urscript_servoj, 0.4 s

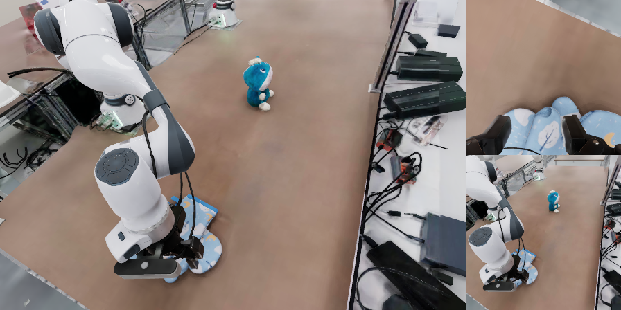R joints -29 48 -13 -75 10 130 23, 603 -493 83, 8 -10 -99, -91 -41 -3, 58. Camera 878 -598 740, -34 56 -75, 90 41 -11
servoj([-0.5097, 0.8455, -0.2326, -1.3161, 0.1796, 2.2656, 0.4075])
rq_move(1)

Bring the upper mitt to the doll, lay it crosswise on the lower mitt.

servoj([-0.4508, 0.6583, -0.2743, -1.4581, 0.1431, 2.1882, 0.4321])
